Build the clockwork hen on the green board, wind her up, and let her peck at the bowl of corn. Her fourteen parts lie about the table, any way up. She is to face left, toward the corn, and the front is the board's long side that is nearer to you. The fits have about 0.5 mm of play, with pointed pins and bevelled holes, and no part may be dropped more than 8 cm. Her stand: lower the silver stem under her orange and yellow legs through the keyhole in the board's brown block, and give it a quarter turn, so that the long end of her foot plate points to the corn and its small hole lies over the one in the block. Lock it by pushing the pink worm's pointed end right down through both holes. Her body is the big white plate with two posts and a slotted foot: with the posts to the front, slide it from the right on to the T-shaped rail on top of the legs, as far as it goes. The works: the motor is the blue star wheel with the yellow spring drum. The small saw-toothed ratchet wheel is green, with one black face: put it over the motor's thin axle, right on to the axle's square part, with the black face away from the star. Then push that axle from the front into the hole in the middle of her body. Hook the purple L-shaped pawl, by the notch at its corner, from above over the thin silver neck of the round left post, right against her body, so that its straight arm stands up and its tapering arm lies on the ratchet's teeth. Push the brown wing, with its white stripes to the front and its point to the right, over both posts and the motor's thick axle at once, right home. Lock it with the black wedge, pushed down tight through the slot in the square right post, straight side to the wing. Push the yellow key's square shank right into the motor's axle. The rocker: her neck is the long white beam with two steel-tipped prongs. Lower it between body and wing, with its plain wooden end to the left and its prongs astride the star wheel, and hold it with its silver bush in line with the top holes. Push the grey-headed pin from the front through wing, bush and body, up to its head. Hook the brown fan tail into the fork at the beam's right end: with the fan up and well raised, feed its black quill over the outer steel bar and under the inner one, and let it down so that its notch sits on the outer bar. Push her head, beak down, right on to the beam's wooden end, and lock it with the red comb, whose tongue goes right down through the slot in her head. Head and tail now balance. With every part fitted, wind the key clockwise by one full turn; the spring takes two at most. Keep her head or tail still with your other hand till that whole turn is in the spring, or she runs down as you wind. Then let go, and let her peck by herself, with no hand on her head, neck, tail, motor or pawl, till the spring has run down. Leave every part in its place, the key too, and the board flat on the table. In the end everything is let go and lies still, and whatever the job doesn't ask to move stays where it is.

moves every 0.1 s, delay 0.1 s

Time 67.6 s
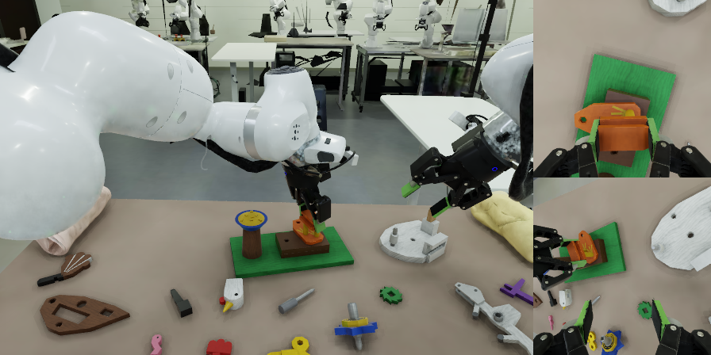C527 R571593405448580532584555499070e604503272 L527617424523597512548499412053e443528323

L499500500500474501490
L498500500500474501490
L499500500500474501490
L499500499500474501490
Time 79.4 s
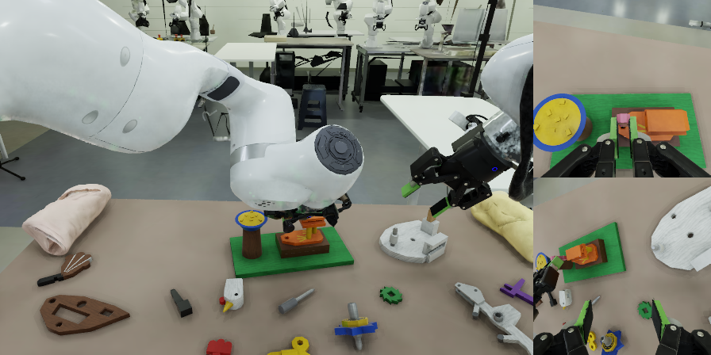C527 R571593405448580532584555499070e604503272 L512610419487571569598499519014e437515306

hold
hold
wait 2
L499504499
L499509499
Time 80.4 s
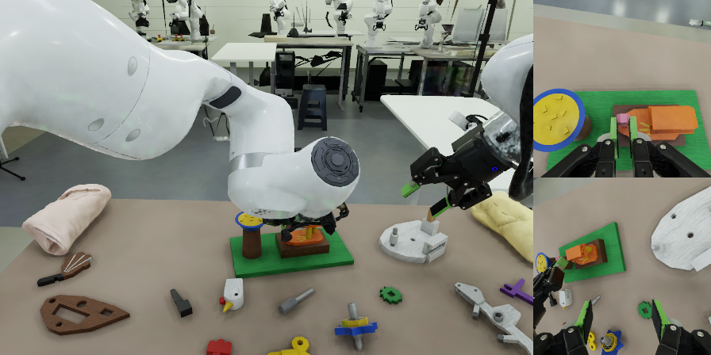C527 R571593405448580532584555499070e604503272 L512614419487571569598499519014e438516307

L501505501
L500502501
hold
hold
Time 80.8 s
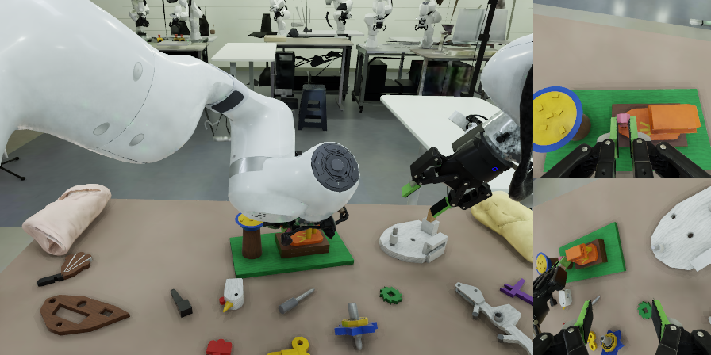C527 R571593405448580532584555499070e604503272 L512615419487571569598499519014e439517307

L500504501
L500508501
L500511501
L501511501
L500506500
L500502500
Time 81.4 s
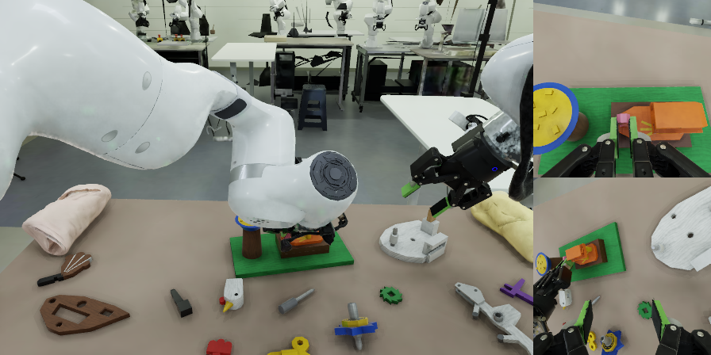C527 R571593405448580532584555499070e604503272 L512618419488571570598499519014e440517308

hold
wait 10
R506501507495503501479 L500501500
R512502514489505502479 L500499500
R522504526481508502482 L500499500500500500514
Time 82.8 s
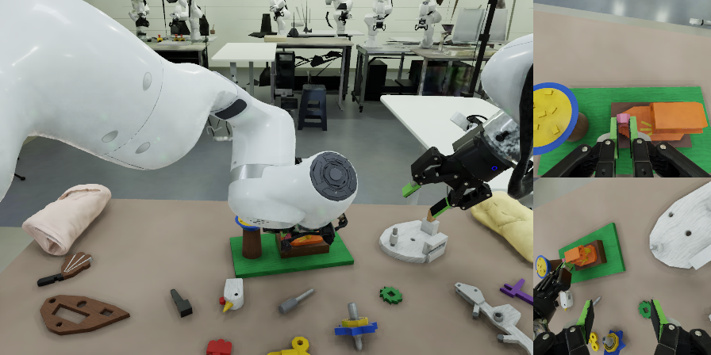C527 R573593406449581530583555494063e604503276 L512618419488571570598499518014e440518308

R527506533475511502492 L500500500500500500508
R529509535474512500500 L501494494500500500508
R528511534475512500500 L502486489
R526512531477512498500 L500473481500499497540
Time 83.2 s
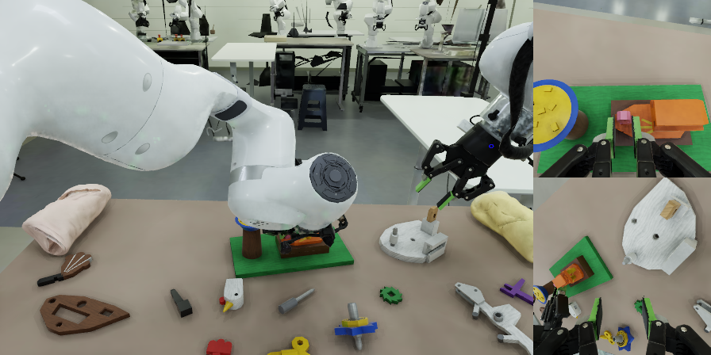C527 R584598418450586510578549461049e607507298 L512618418488571569598499518021e439517307

R525512530477511497500 L497467477499499494540
R523513528479510496500 L488459475496499485540
R521514526481509497500 L481454474494498478537
R520514523484509496500 L475453472492498474529
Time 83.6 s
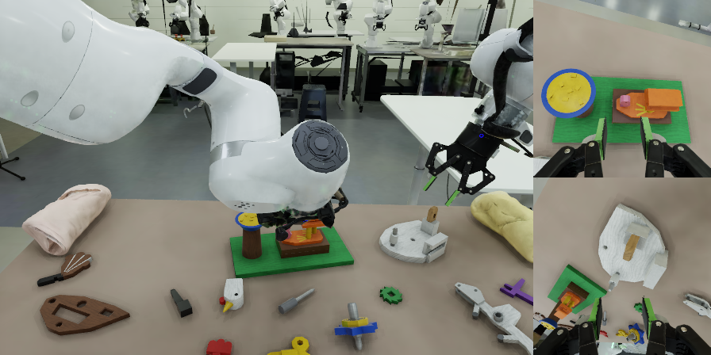C527 R594605430454588490570529435049e611519322 L511604408498574567596484521045e426509301

R519513522485508496500 L475456470491497474520
R516511519486507495500 L479465470489497475512
R515511517487506496500 L479469472488498477500
R512509514490505496500 L484480479491499483500
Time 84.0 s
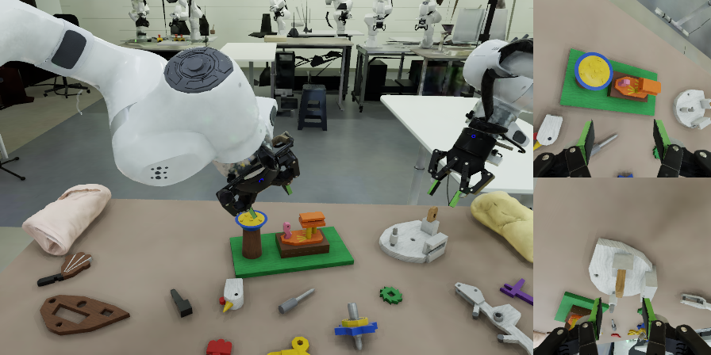C527 R602612438457587476562510422049e614535338 L501587397525579557582452531070e401503291

R511507512492504497500 L490487485494500489500
R506502507496502498500 L498495494497500496500
R502499503 L500497499
R500496499 L500498500
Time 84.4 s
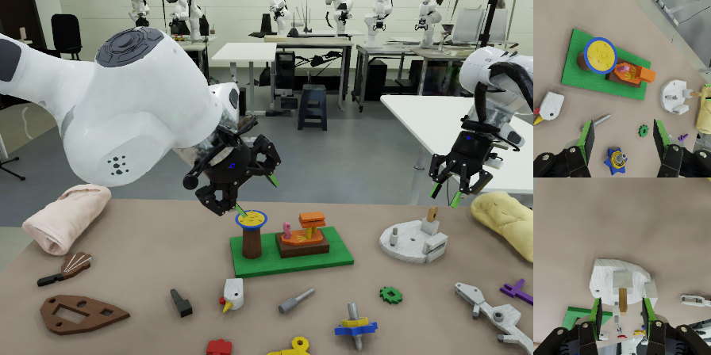C527 R605615442459586470559500419049e616549347 L497583392535579551574444536070e389503287

R500497498 L501497500
L500497500
hold
hold
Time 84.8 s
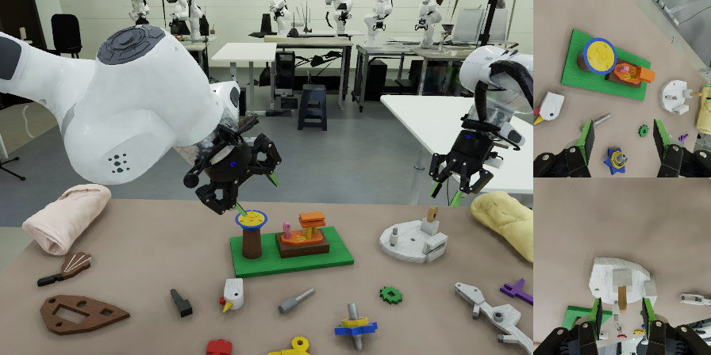C527 R605615442459586470559500419049e616548346 L497582392535579551575444536070e389503287

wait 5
R496509497
R491518493
R486528490
R485530489
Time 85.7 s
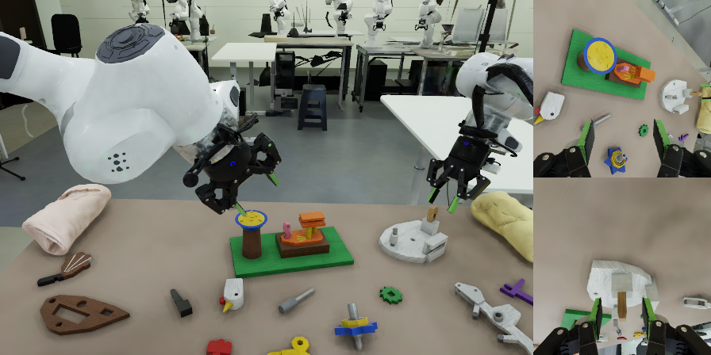C527 R603619440459586470559500419049e615546345 L497582392535579551575444536070e389503287

R489525491
R492518493
R495510497
R495507498
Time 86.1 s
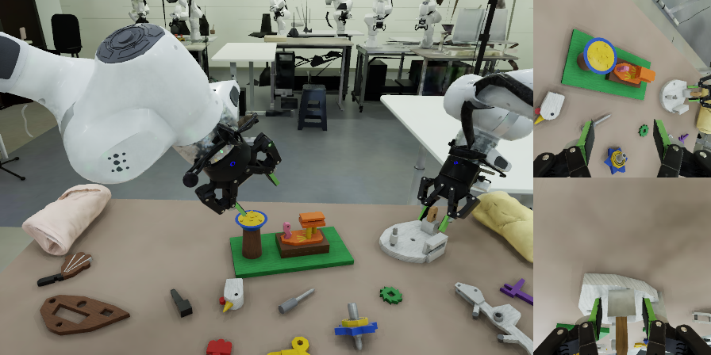C527 R598629437460586470559500419049e612541343 L497582392535579551575444536070e389503287

R497504499
hold
R499498501500500501460
R499499501500500501460
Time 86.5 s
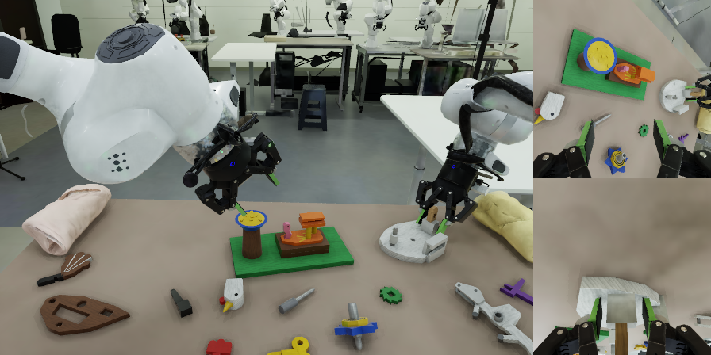C527 R598631436460586470559500419048e612541343 L497582392535579551575444536070e389503287

R499500501500501501460
R500500501500500500464
R500500501500500500468
R500500501500500500468
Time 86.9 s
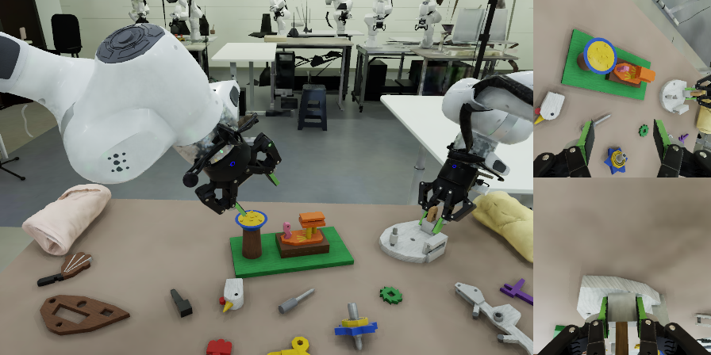C527 R598630436459586470559500419032e612541343 L497582392535579551575444536070e389503287

R500500500500500500468
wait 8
R500487500
R500474500
R500466499
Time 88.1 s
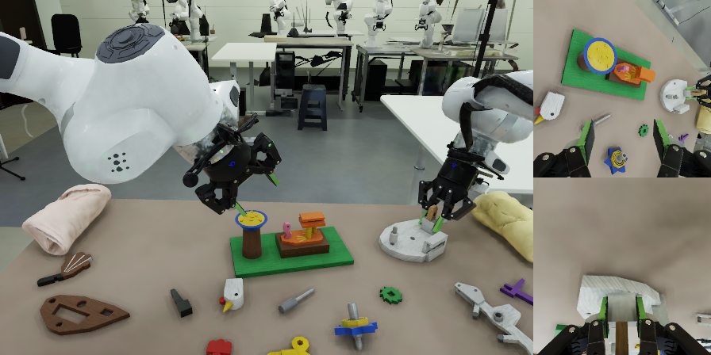C527 R597628437459586471559501419032e612540343 L497582392535579551575444536070e389503287

R501468498
R500485499
R500496499
hold
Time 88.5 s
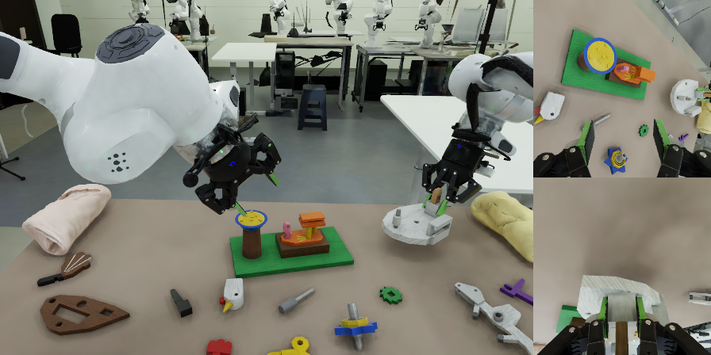C527 R598618437459586471559501419032e612538341 L497582392535579551575444536070e389503287

hold
R500498500
R500498499
R500498499
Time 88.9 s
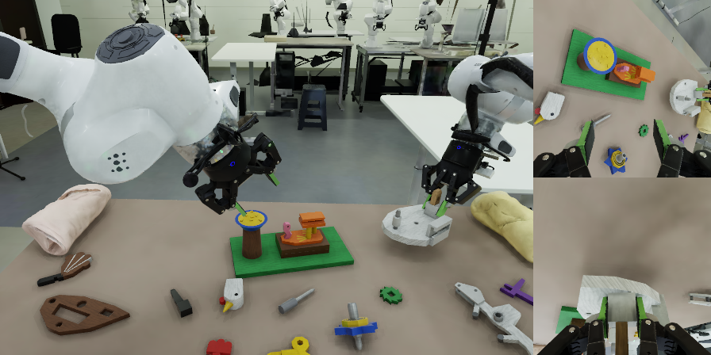C527 R598619437459586471559500419032e612539341 L497582392535579551575444536070e389503287

hold
hold
hold
R495496499505501504490
R490492499509502508490
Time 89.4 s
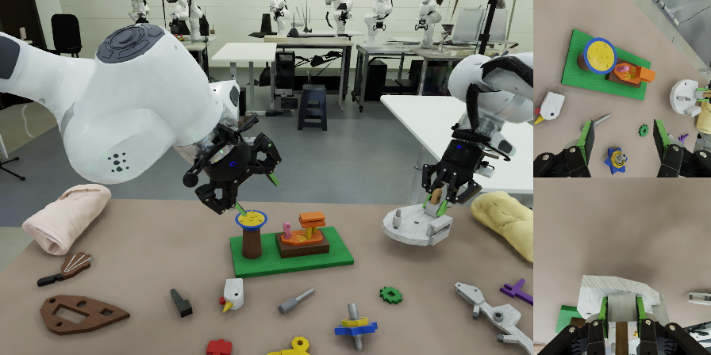C527 R597618437458586471559502419032e612537340 L497582392535579551575444536070e389503287

R485488496515504511490
R483488495517504513490
R479489496521505514490
R478489496522505515490
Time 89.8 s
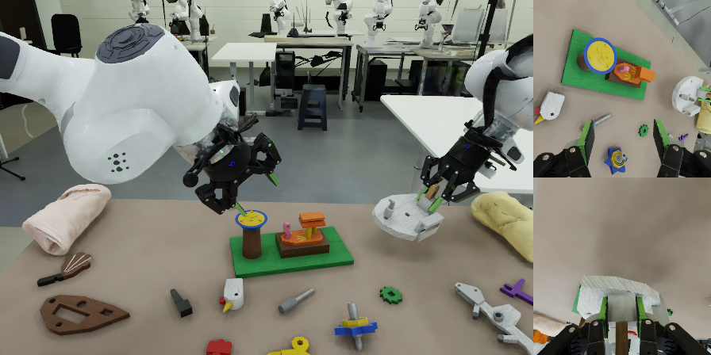C527 R591613436444582492553529420032e613524328 L497582392535579551575444536070e389503287

R477488496525507515490
R475487495527507516490
R478489496526508514490
R479490497524508512490
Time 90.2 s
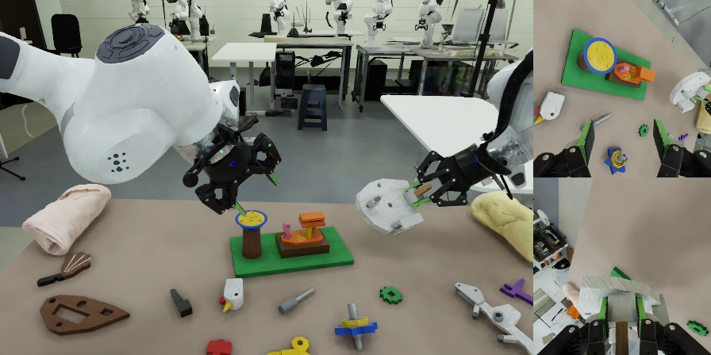C527 R581607434428565524537566434032e611513313 L497582392535579551575444536070e389503287

R481491499523508511490
R481491498523508510490
R484493498522508509490
R484493499521509508490
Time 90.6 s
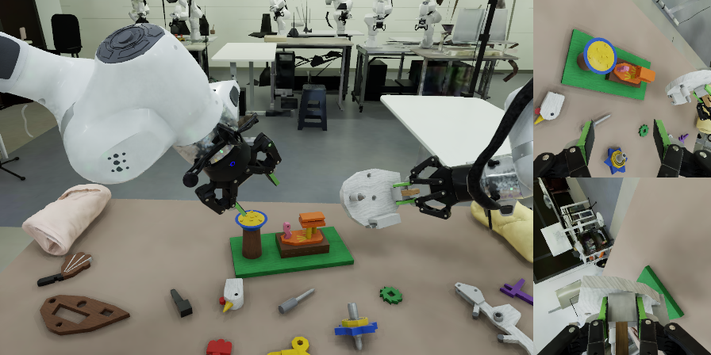C527 R572603433424541550520589458032e609509305 L497582392535579551575444536070e389503287

R483493499522510508490
R482493498523511508490
R481495497521511508490
R481496497520511507490
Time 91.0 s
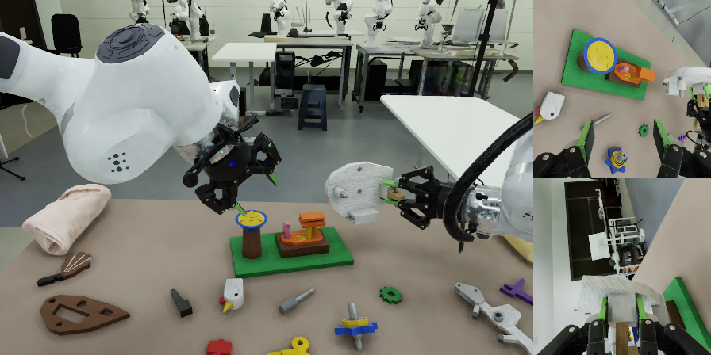C527 R564600432428513569505599486032e607508304 L497582392535579551575444536070e389503287

R481498498511507504490
R481501498503503502490
R490497500
R499497502
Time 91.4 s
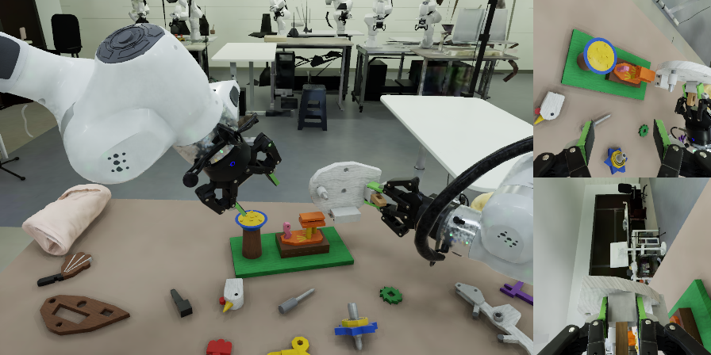C527 R556600430433500574500600500032e606509305 L497582392535579551575444536070e389503287

R504500502
R502500501
hold
hold
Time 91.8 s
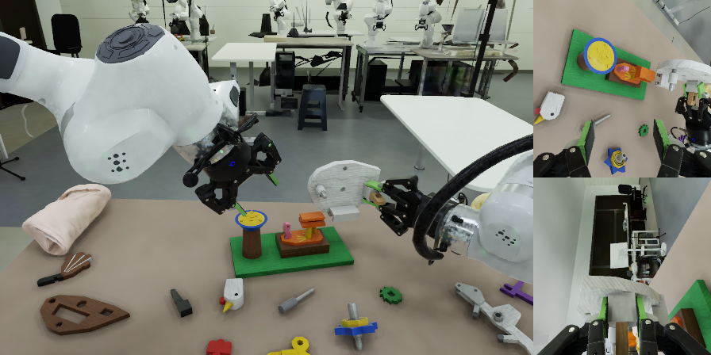C527 R556599430434500575500600500032e605509305 L497582392535579551575444536070e389503287

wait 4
R495500499
R489500498501500500490
R487500497
R489501498
R493501499
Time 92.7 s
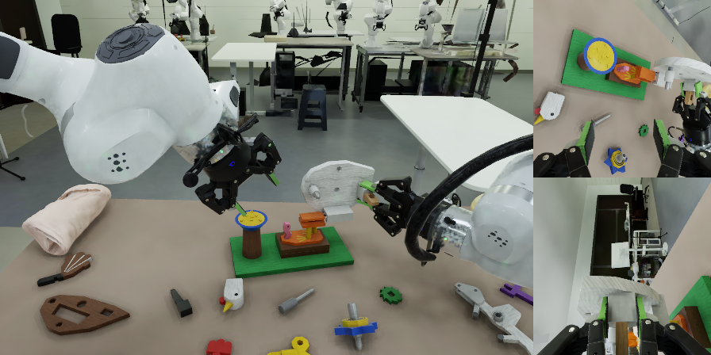C527 R552599430434499575499600501032e605509305 L497582392535579551575444536070e389503287

R492501499
R495500500
hold
hold
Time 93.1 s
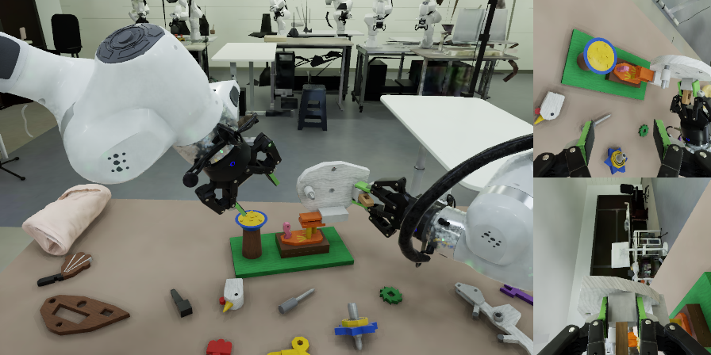C527 R550599429434499575499600501032e604509305 L497582392535579551575444536070e389503287

hold
R496500499
R491500498
R487500497
R487500497
R489500498
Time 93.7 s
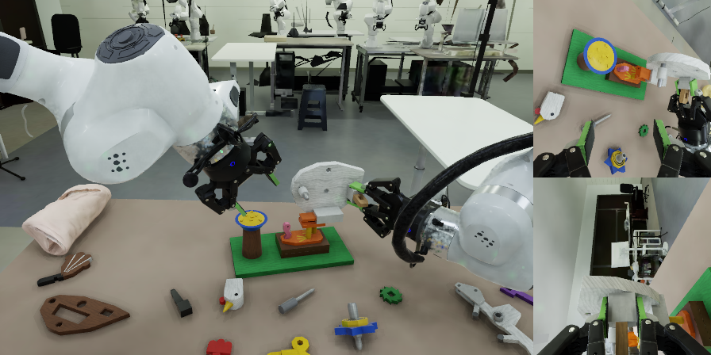C527 R546599428434499575499600501032e603509305 L497582392535579551575444536070e389503287

R488500497
R487500497
R487500497
R488500498
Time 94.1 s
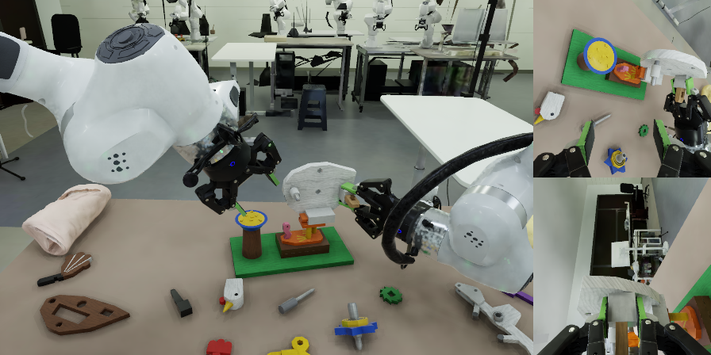C527 R541599427434499575499600501032e602509305 L497582392535579551575444536070e389503287

R489500498
R494500499
R498500500
R498501499
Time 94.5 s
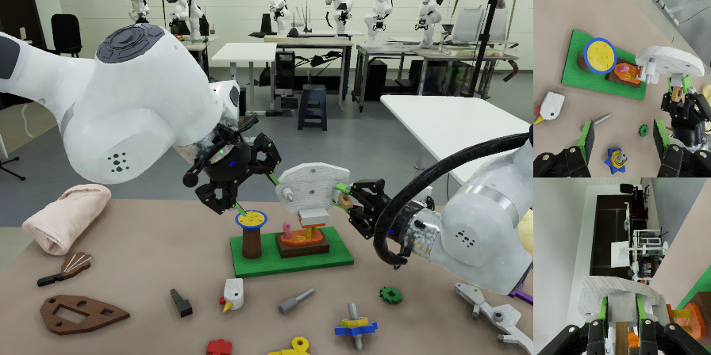C527 R539599427434499575500600501032e601509305 L497582392535579551575444536070e389503287

R498501499
R498501499
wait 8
R500500500
R501500500
R501500500500500500514
R501500500500500500508
R501500500500500500508
